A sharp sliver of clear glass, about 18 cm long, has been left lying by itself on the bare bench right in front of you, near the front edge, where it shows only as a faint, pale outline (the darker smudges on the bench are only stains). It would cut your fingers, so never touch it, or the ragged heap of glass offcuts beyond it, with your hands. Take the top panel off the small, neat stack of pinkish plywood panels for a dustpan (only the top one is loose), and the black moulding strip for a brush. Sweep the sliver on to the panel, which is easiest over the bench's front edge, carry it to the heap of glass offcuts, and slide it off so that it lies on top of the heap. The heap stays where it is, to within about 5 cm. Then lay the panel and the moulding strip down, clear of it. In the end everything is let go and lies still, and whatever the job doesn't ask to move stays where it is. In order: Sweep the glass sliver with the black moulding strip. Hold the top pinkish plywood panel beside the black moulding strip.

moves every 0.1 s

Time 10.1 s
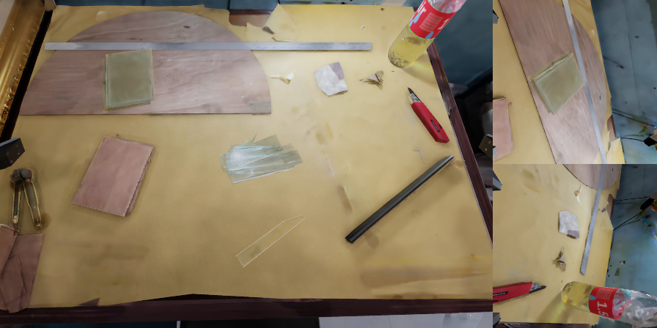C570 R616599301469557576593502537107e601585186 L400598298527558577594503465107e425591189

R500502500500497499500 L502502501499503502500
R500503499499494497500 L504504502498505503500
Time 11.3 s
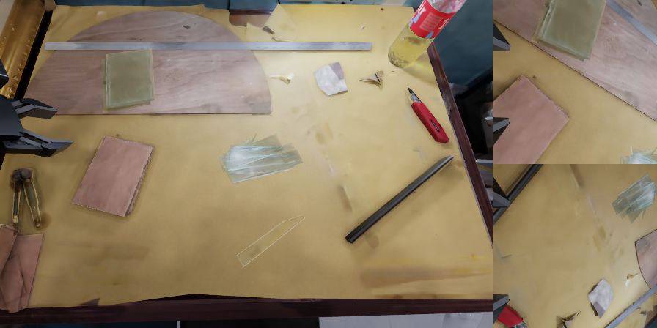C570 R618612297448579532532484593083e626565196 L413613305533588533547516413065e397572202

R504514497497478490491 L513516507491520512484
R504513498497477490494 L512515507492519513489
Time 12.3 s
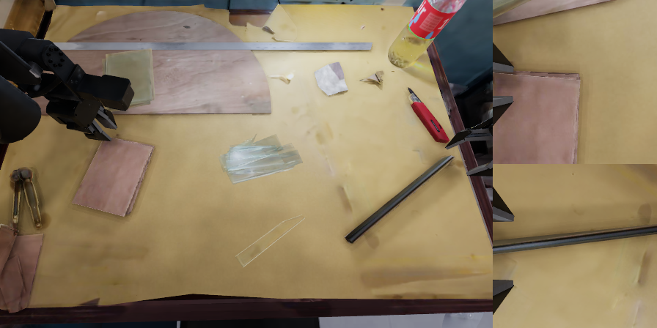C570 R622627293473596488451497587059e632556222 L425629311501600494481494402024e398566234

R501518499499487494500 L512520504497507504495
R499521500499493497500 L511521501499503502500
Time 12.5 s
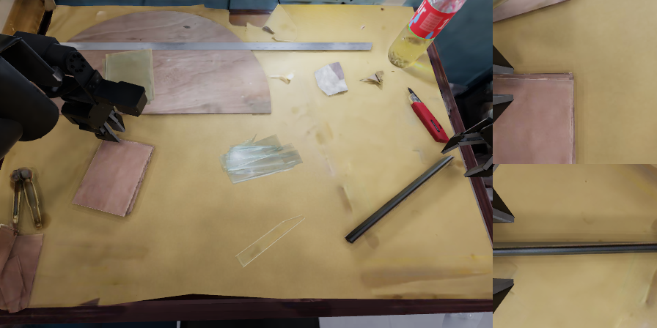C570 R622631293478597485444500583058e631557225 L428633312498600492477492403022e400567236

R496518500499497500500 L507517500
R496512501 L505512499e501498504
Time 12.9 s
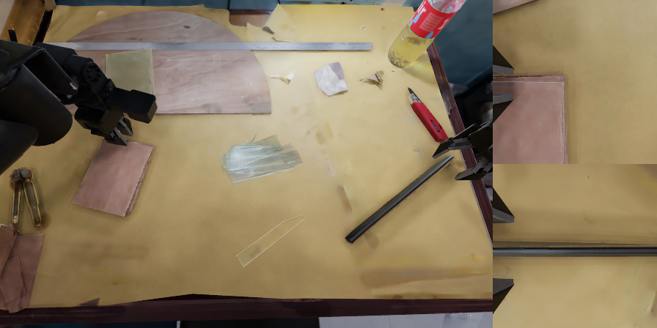C570 R621635293478596485443500582058e629559227 L430637312497600492476492403021e401567237

Re502496500
hold
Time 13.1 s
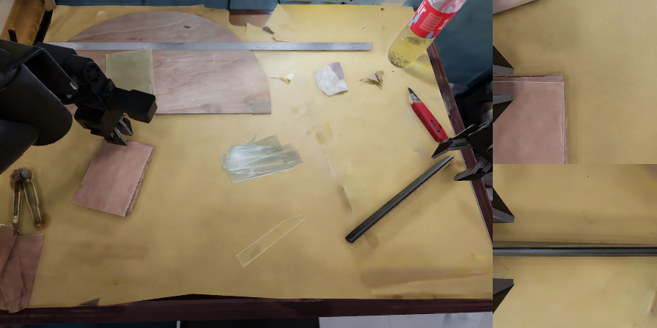C570 R621635293478596484443500582058e629558227 L430637312497600492476492403021e401567238

hold
hold
R500502501 L500502500
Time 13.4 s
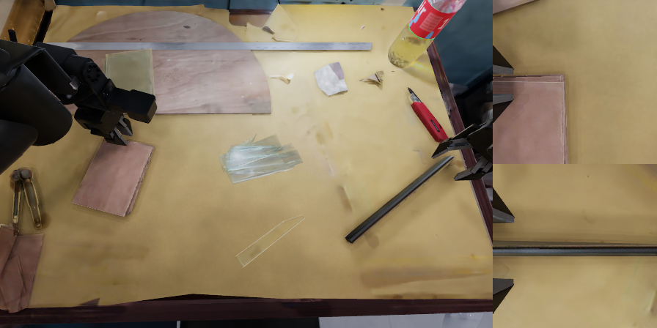C570 R621635293478596485443500582058e629558227 L430637312497600492476492403021e401567238

R500506501 L500503500
R500514500500500500493 L500506500
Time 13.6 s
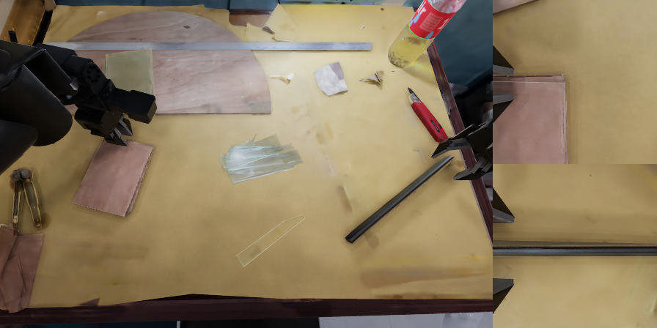C570 R622636293478596485443500582058e629559227 L429638312497600492477492403021e401567238

R498521500500500500493 L500509499
R498520500500500500489 L500510499
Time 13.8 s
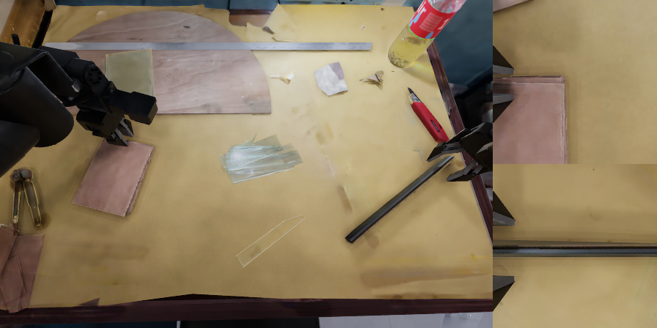C570 R622641293479597485443500582051e628561229 L429640312497600492477492403021e401568238

R498517500500500500492 L500511498e500498503
R499511500500500500482 L500508499e499497503
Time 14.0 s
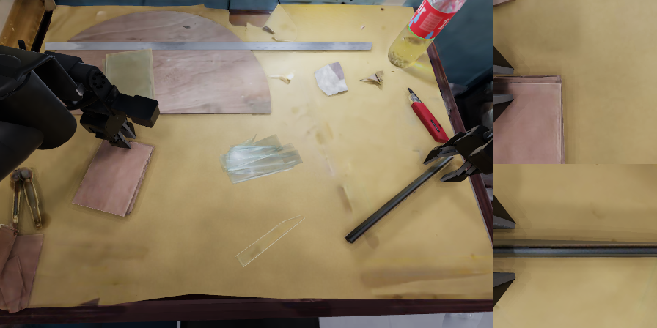C570 R622644293479597485443500582043e627562230 L430642312498600492476492403021e401568238

R498506500500500501486 L499505499
R499502500500500501475 L499503500
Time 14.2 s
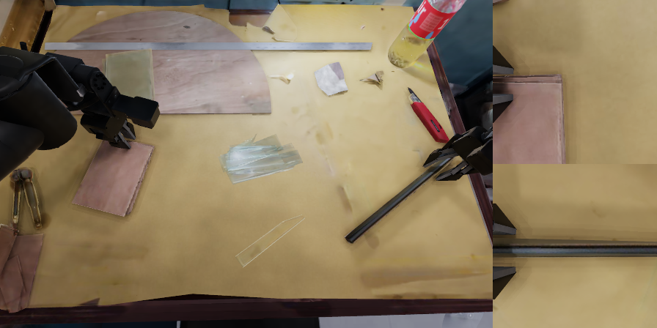C570 R622645293479597485443500582031e626562230 L429642312497600492477492403021e401567238

R499501500500500500482 L500504499
R498501500500500500474 L500503500
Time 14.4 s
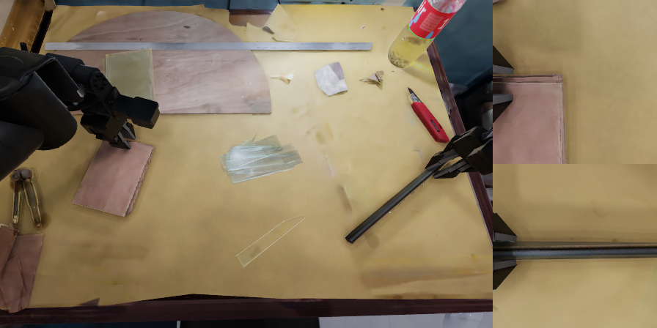C570 R622645293479597485443500582019e626562230 L429643312497600492477492403021e401567238

R498500499500500500482 L500503500
R499491499499500500483 L501503499
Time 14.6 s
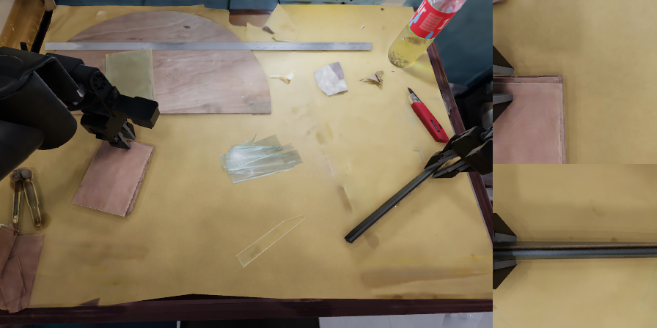C570 R621644293479597485443500582018e626562230 L429643312497600492477492403021e401567238

R500482499499500500483 L501503499
R501479500 L501503499
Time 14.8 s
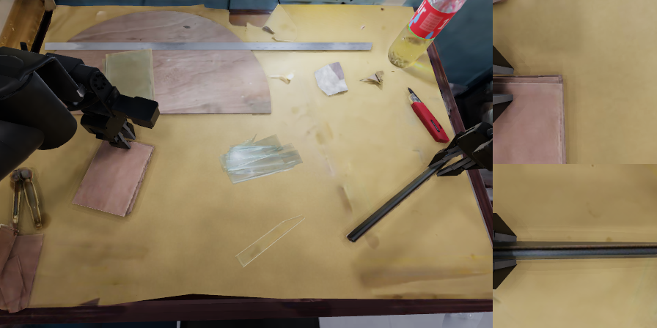C570 R621640294478596485443500582018e628560229 L429643312497600492477492403021e401567238

R501480498 L501503499
R500486498 L501503499e498496503
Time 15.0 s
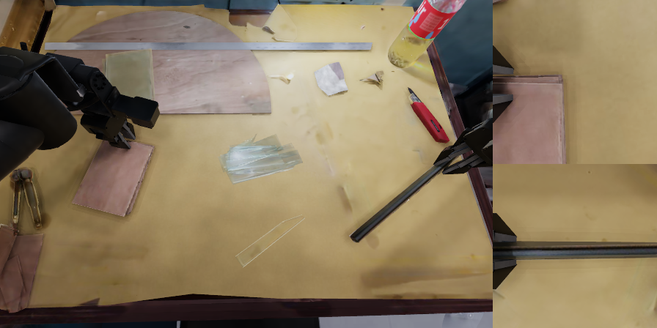C570 R621636293478596485443500582018e629559227 L429643312497600492477492403022e401567239

R501491499 L501503499e498496503
R500497499 L500503499
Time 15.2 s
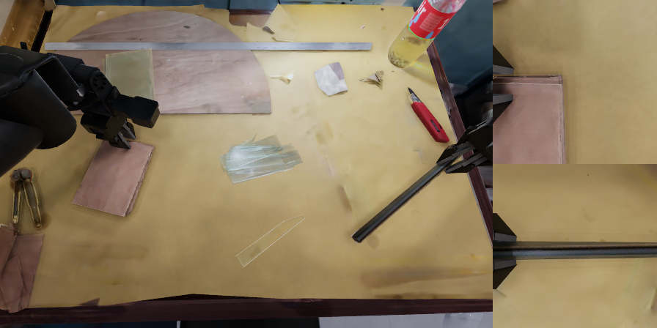C570 R621634293479596485443500582018e630558227 L429643312497600492477492403022e401566239

L501503499
L501503499
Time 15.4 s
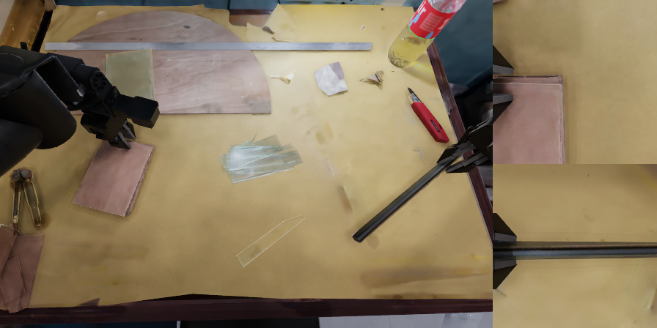C570 R621634293479597485443500582018e630558227 L429643312497600492477492403022e401566239

L501503499
L501503499
L501503499
L501503499
L501503499
L501503499
L501503499
L501503499
L501503499
L501503499
R493500498500502500490 L500503498
R486500496500504500490 L500502498
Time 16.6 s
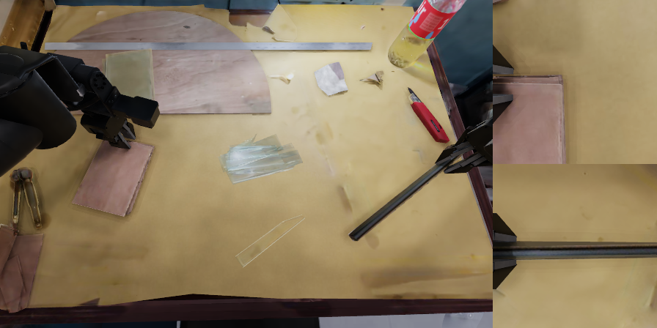C570 R619634293478597485445501584018e630558225 L429643312497600492477492403022e401566239

R470500490500507500490 L500502495
R457500486500510500490 L499501491
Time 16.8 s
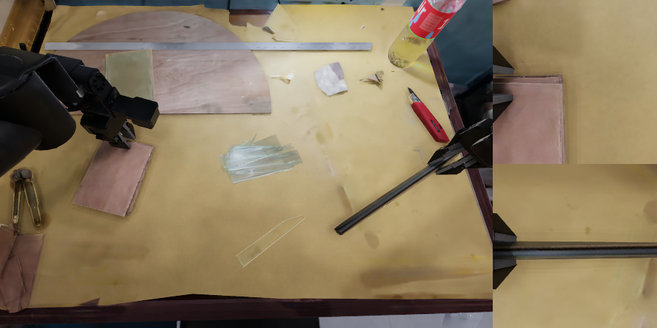C570 R613634292478597487451500587018e631557220 L429643312497600493477493403021e400566238

R448501481500511501490 L498502488
R445501480500513501490 L497502487
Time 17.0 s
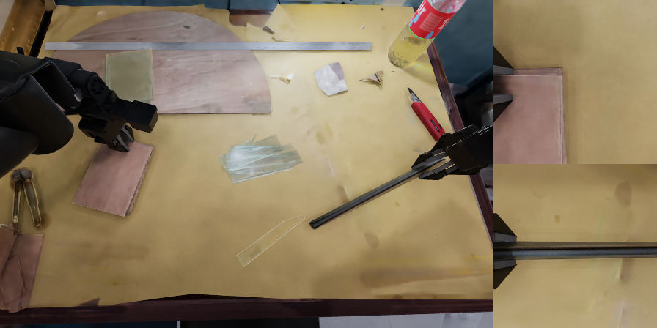C570 R602634289476597490460500592018e632557215 L429643310497600493476493403021e399565237

R444501480499513500490 L497502487
R442500480500513501490 L497502486
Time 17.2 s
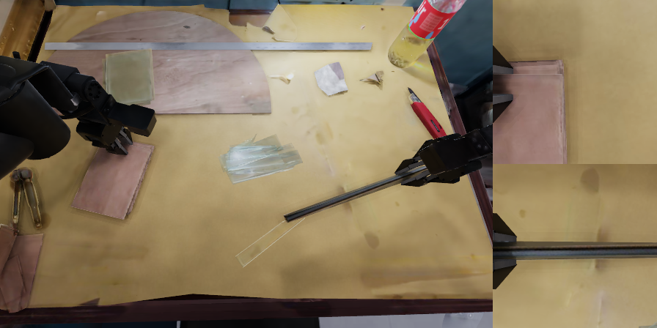C570 R592634285476597492470500595018e631560211 L428643307497600493477493403021e398565235

R442500481500513501490 L498501487
R442500482500513501490 L498499488
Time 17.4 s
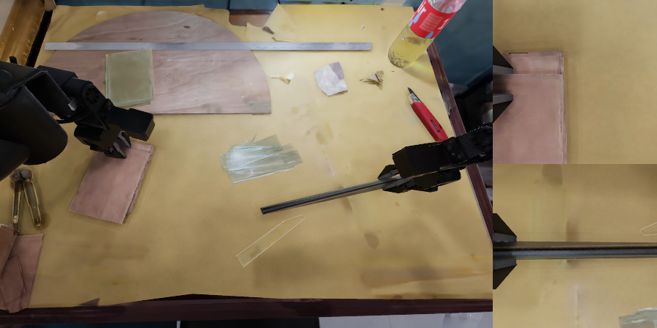C570 R581634282476597495481500598018e628564208 L427642305497600493477492403021e396564233

R441500482500513502490 L498492489503501499500
R440500482500513502490 L498485489507501498500
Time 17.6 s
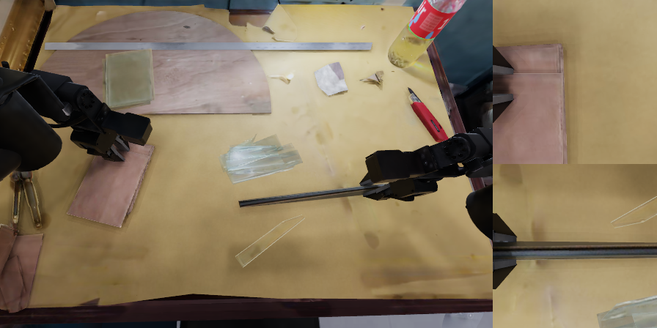C570 R570635278476597498491500600018e624570206 L427640303498600496476496403021e393562230

R450504486500509502490 L495483479516500496500
R458507489500505502490 L493485468524500494500
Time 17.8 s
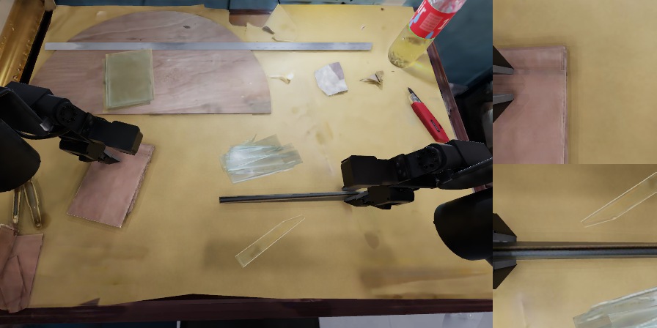C570 R561636276475597499497500600018e619575206 L426637300502599513477513403021e387554222

R473512493 L489494457523501495500
R484508496 L493500463514502497500
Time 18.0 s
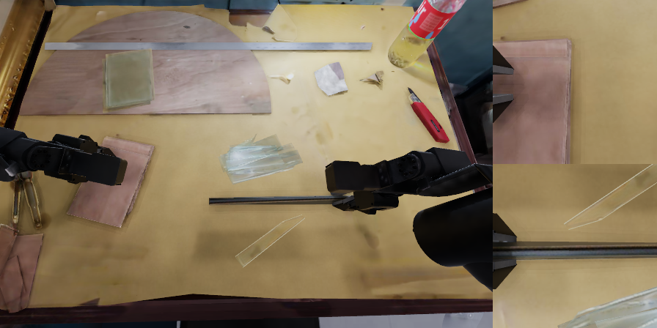C570 R556638274474597499498500600018e616578206 L424635293506596529478529407021e381541214

R490510499 L494503465513502497500
R494507500 L495501473514501496500
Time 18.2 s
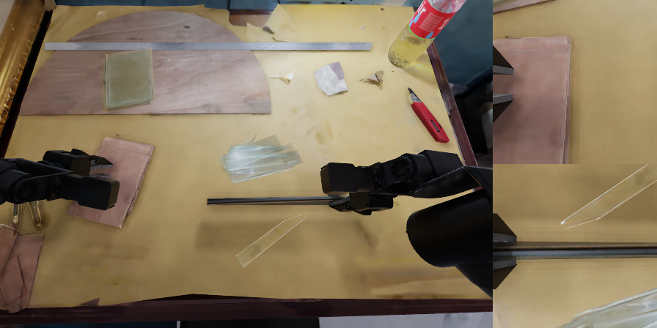C570 R554640274474597499498500600018e615579206 L423634289509591540478541412021e379531213

R494506499 L492504462514501497500
R498503501 L494503468512500497500
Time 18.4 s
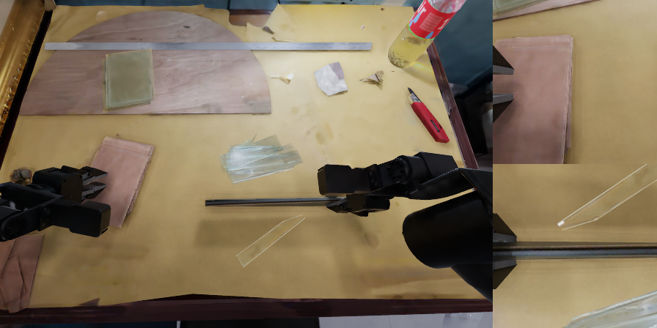C570 R553641273474597499498500600018e615579206 L422634283512585551479552417021e379523213

R496504500 L492505460514500496500
R497502501 L495502472513500497500
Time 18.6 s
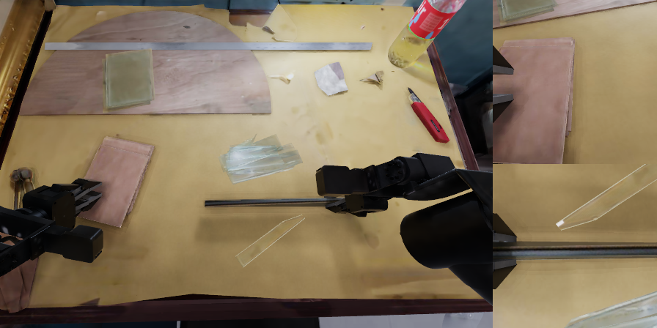C570 R553641273474597499498500600018e614580206 L420634278514578561481562424021e379520212

R498501501 L492506459514500496500
L496500475514501496500
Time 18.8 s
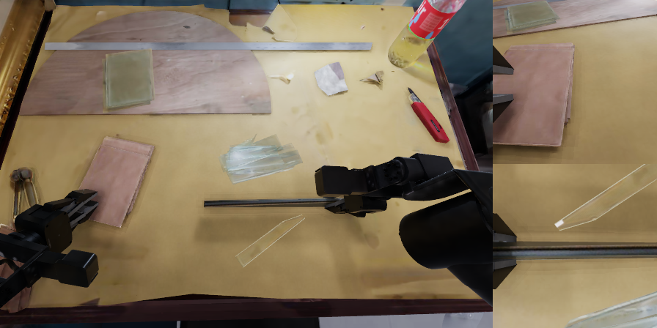C570 R553641273474597499498500600018e614580206 L419634272517570570483572432021e378519212

L490507458514500496500
L493506470520500495500
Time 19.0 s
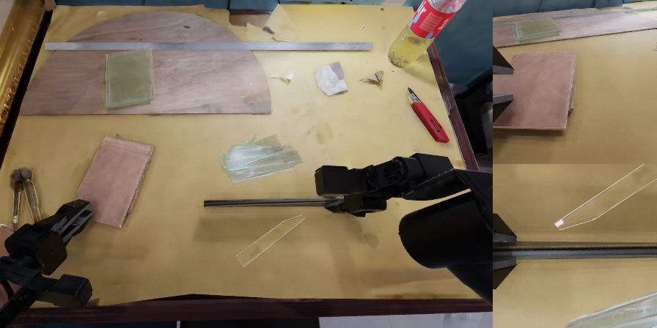C570 R553641273474597499498500600018e614580206 L418633267519558579485581444021e378522210

L493520467514499496500
L498519487511500497500
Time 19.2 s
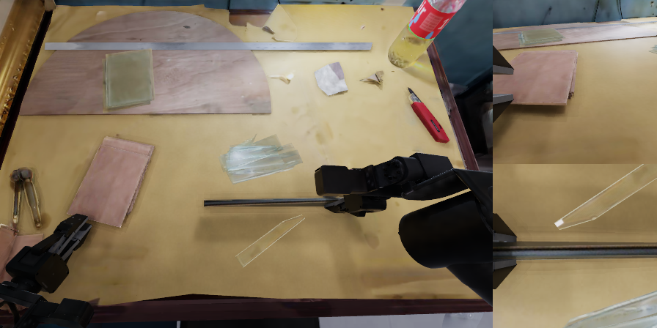C570 R553641274474597499498500600018e614580206 L417637262520549585488587452021e379529208

L500521495506500498500
L501514501504500499500
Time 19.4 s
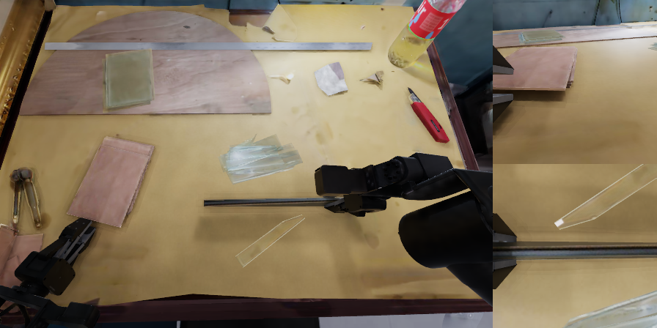C570 R553641274474597499498500600018e614580206 L417641261521546586489589456021e379534206

L501509502503500499500
L501504501
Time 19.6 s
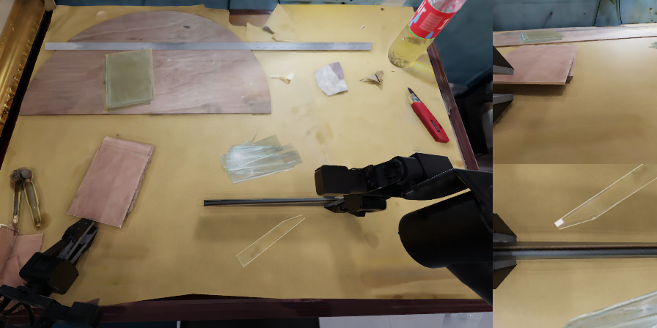C570 R553641274474597499498500600018e614580206 L417642261521544587489590457021e379536205

L501502501
hold
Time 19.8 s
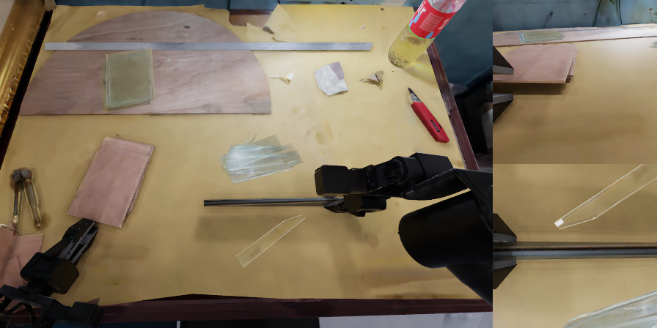C570 R553641274474597499498500600018e614580206 L416642261521544587490590457021e380537205

hold
hold
L502500502
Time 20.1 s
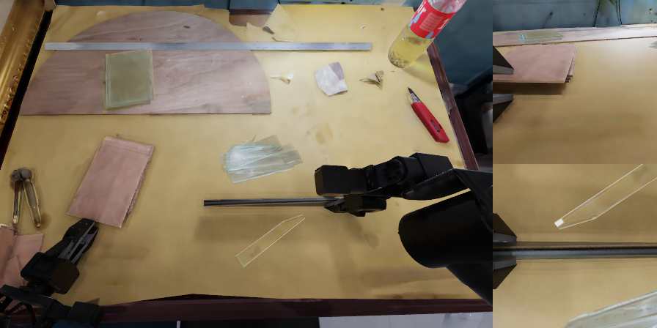C570 R553641274474597499498500600018e614580206 L417642261521544587490590457021e380537205

L502500504
L502501507
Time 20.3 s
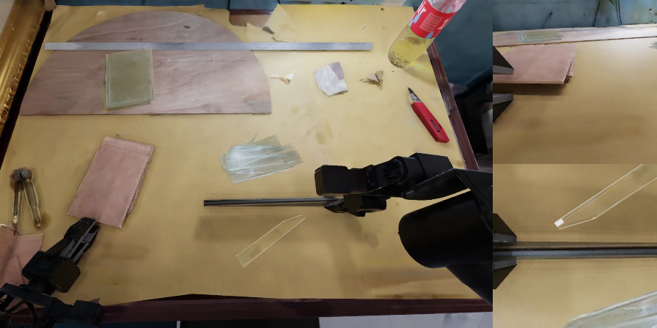C570 R553641274474597499498500600018e614580206 L417643262521544587490590457021e380537205

L503501509
L504501511
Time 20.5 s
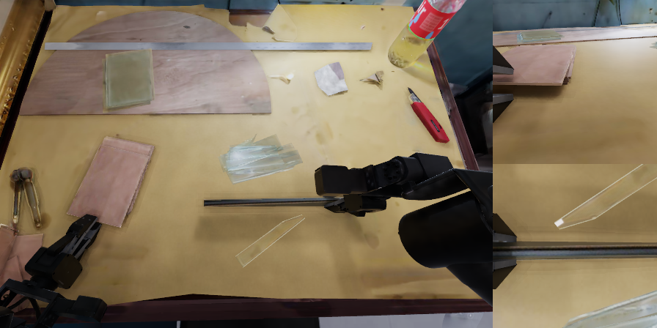C570 R553641274474597499498500600018e614580206 L418643264521544587490590457021e380538205

L504500512
L503499511
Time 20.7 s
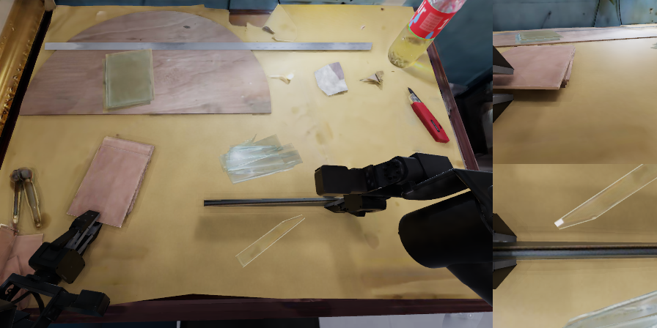C570 R553641274474597499498500600018e614580206 L418643266521544587490590457021e380539205

L502499510
R500503500 L502498506500500500488
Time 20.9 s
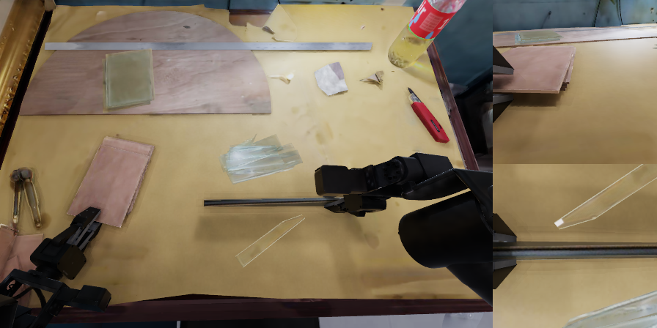C570 R553641274474597500499500600018e614580206 L419643268521544587490590457019e380539206

R500506500 L501497503500500500488
R500507499 L501495501503500499484
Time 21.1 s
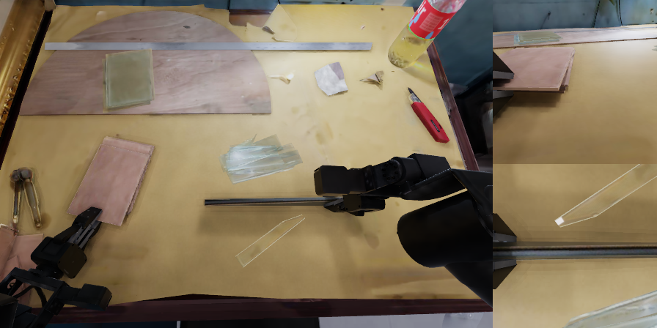C570 R553643274474597500499500600018e614580206 L419642269521543588490590458011e380539206

R500507498 L500493501506500499489
R500506498 L500492499510500498491
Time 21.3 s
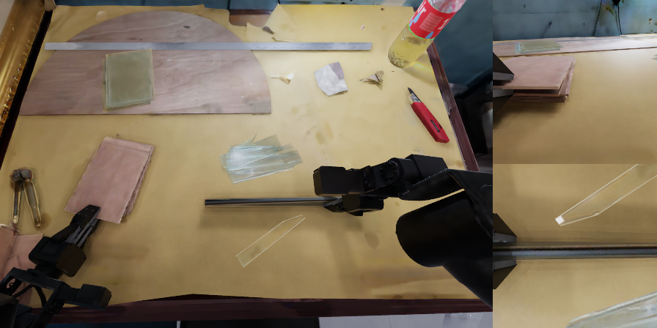C570 R553644274474597500499499600018e613580206 L419640269522537591491593465009e380540205

R500504497 L500491498513500497492
R499503498500500501506 L500490496514500496493
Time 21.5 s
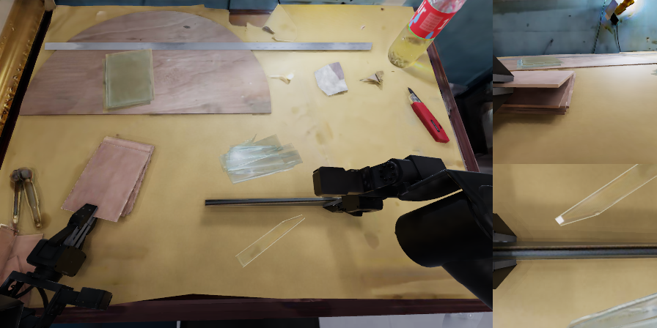C570 R553644274474597500499499600018e613580206 L419637270522525594494597475005e381542204

R499503498 L500489496514500496495
R501502498499500500508 L500487496514500497500
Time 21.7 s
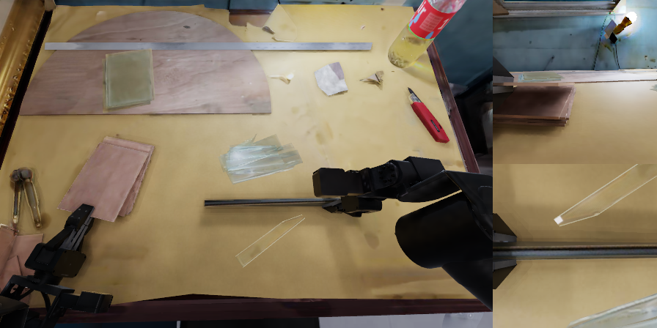C570 R552645274474596500498499600018e613580205 L419634269523514596496599486003e382545204

R501502498 L500484497515500497500
R501502498 L500488499510500497500
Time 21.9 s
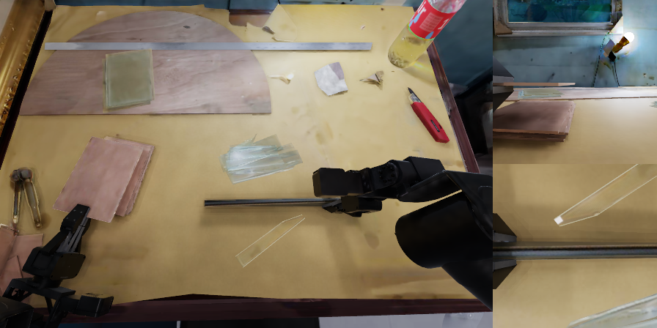C570 R552645274474596500498499600018e613580205 L419630269523504597499600496003e382547203

R501502498 L500493499506500498498
R501502498 L500496500503500499498
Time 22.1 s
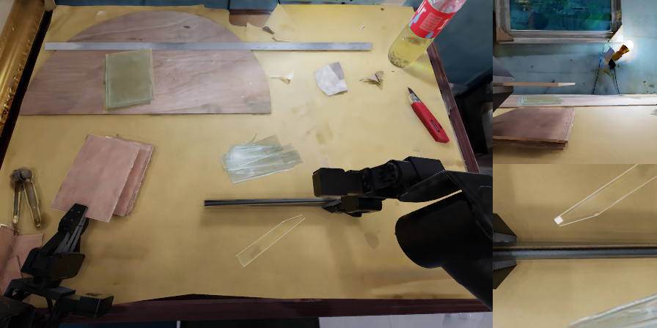C570 R552645274474596500498499600018e613580205 L419629269523500597500600500003e383548203

R501501499
R500501499
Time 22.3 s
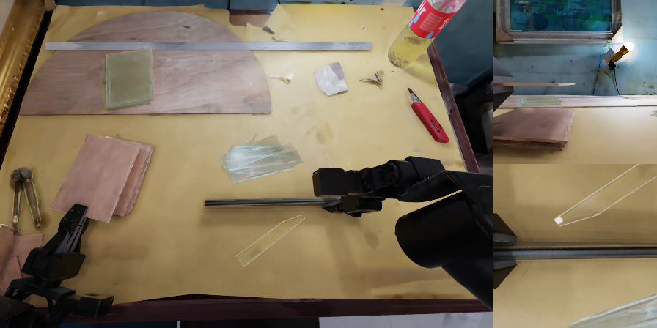C570 R552645274474596500498499600018e613580205 L419629269523500597500600500003e383548203

R501502499
R501502498
R500501498
R500501499
R501501499
R501501498
R500501498
R500501499
R501501499
R501501498
R500501498 L505500494500503500498
R500501499 L511501489500506500498
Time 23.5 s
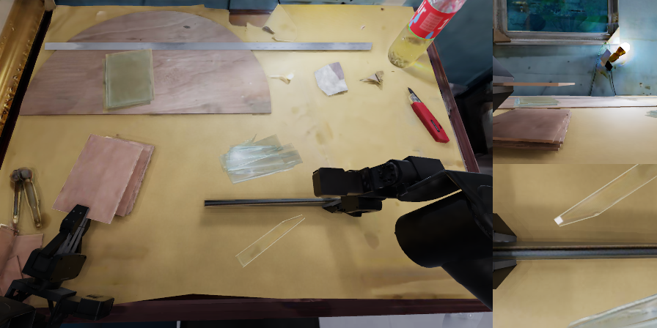C570 R552645274474596500498500600018e613581205 L420629268525500597500600500003e383548203

R501501499 L522502475500513500498
R501501498 L532502465500518500498
